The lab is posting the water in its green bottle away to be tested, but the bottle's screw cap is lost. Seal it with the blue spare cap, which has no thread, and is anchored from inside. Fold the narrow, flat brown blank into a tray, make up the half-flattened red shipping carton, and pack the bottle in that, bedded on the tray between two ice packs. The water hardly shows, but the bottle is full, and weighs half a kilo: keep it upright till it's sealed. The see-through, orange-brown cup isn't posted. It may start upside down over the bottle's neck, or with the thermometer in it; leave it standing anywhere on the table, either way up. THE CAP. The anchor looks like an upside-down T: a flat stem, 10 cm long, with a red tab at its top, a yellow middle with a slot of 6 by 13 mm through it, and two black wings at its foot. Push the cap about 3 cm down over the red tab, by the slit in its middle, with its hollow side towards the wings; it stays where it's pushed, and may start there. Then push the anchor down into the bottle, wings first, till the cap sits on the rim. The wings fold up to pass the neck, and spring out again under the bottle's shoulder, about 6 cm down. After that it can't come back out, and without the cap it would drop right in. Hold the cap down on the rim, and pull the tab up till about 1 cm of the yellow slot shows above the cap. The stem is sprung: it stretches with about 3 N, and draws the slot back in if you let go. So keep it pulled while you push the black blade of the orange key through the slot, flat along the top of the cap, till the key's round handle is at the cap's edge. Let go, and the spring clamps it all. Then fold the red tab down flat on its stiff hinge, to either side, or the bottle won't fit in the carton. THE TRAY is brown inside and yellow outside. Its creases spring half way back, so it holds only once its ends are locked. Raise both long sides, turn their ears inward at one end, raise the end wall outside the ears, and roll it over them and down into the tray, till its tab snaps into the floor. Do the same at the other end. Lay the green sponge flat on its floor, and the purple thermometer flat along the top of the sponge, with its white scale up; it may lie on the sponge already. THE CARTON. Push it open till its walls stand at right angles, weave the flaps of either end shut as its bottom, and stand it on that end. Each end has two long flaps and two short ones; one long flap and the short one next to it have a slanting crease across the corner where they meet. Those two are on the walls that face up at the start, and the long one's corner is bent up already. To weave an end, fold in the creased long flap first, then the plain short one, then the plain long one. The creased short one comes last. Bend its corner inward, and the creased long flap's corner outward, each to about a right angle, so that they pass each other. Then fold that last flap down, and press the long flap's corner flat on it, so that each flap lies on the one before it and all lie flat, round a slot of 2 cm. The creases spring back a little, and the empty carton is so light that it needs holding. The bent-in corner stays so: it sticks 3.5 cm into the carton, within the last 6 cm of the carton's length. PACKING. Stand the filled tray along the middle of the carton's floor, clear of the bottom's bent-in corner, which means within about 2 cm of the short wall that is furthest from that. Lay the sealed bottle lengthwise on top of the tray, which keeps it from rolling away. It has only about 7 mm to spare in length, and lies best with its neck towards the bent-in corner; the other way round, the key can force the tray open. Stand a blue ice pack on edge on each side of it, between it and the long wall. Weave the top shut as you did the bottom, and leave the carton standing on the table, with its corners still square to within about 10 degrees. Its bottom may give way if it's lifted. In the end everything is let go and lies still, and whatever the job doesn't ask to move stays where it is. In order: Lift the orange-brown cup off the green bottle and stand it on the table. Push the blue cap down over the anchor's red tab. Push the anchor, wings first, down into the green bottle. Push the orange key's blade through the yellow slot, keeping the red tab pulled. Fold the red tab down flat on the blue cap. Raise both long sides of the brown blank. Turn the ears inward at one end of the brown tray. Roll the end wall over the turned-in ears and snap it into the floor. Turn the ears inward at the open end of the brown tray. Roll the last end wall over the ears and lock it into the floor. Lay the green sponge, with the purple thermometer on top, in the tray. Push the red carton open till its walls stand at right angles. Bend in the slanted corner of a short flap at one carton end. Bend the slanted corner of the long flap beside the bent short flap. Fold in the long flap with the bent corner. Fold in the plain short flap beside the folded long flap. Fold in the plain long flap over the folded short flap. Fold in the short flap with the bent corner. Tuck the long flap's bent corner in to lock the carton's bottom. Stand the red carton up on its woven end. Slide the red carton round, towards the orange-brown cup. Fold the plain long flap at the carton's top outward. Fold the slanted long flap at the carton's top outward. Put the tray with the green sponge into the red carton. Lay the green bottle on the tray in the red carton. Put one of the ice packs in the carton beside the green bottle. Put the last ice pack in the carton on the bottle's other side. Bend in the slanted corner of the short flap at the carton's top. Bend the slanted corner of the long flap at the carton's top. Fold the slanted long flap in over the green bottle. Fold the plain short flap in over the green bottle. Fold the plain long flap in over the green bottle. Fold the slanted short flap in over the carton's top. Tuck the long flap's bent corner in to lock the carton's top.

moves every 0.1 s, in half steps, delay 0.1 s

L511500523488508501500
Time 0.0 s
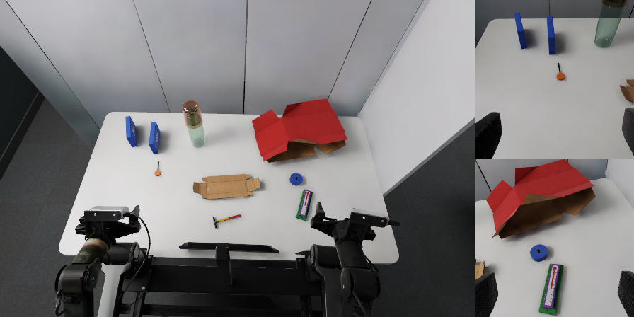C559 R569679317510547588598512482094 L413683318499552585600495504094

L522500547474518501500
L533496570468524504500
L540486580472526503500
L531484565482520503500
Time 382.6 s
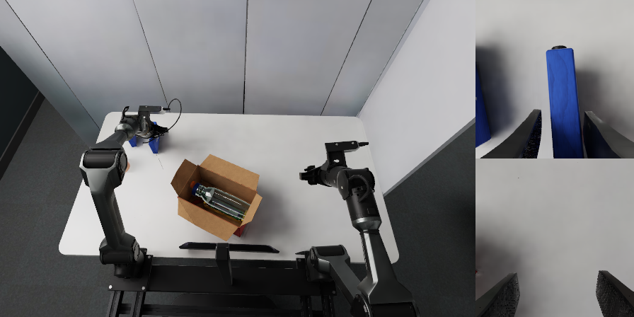C559 R562680346498584555600499505059 L408729419496588547600501506028

L504500500500498498485
L504500500500498498487
L504500500500498498492
L504500500500498498492
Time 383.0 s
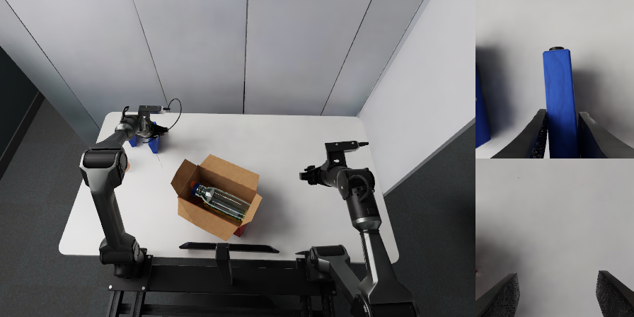C559 R562680346498584555600499505059 L408729419496588547600501506022

L504500500500498498492
hold
hold
L506454498500502500490
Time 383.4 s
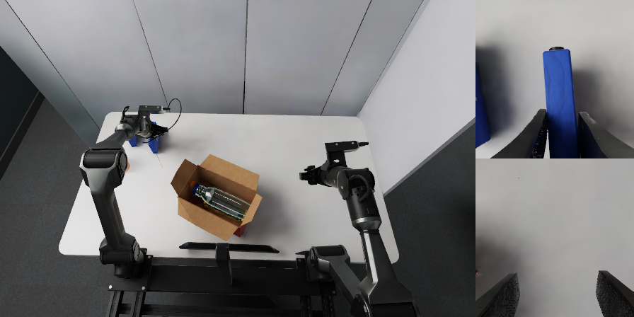C559 R562680346498584555600499505059 L408729419496588547600501507022

L510408496
L535392480502518502490
L561386473506532506490
L576410466508542508490
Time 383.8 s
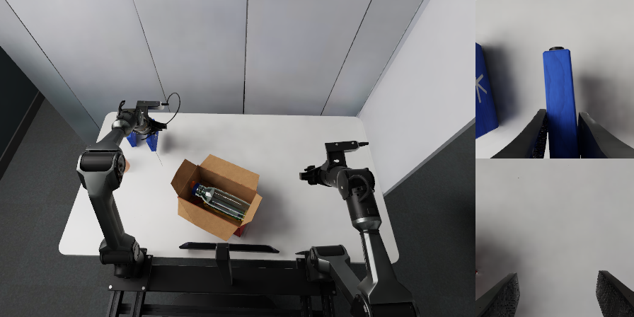C559 R562680346498584555600499505059 L409719417497589545600501504022

L584434460506544506490
L564458465502534504490
L560462463502534504490
L564458461504536506490
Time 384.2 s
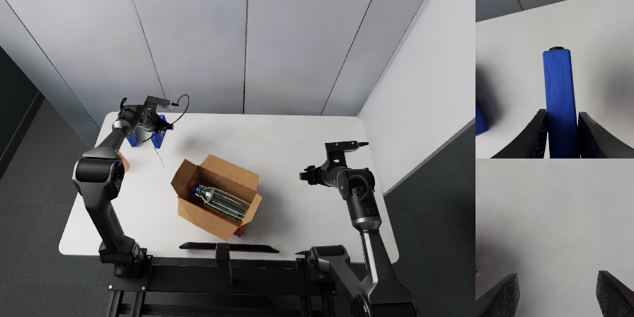C559 R562680346498584555600499505059 L421709412505588547598504483022

L554462467506532504490
L560460465506534504490
L566456463508538504490
L552464467506530504490
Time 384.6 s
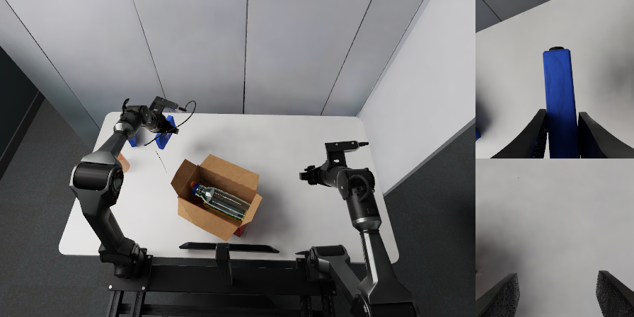C559 R562680346498584555600499505059 L429704407511588547594507466022

L558460465508534504490
L564458461508536504490
L552464467508530504490
L558460465508534504490
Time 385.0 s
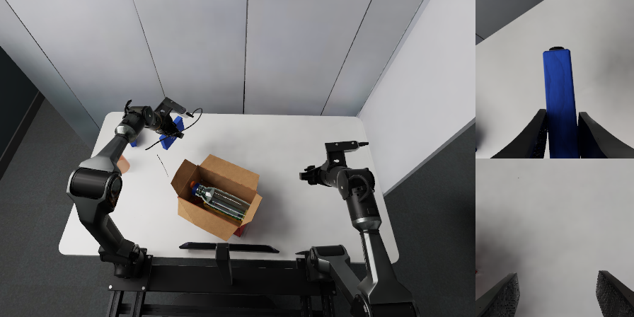C559 R562680346498584555600499505059 L438699403517587547586510450022

L562458463510536504490
L548466468508530502490
L554462465510534502490
L562460461512538501490
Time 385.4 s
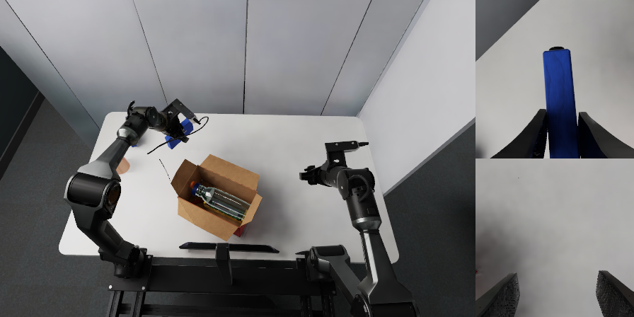C559 R562680346498584555600499505059 L446694398524585547575514436022

L546466468510530502490
L554462465510532502490
L560458461512536501490
L549464470510528502490
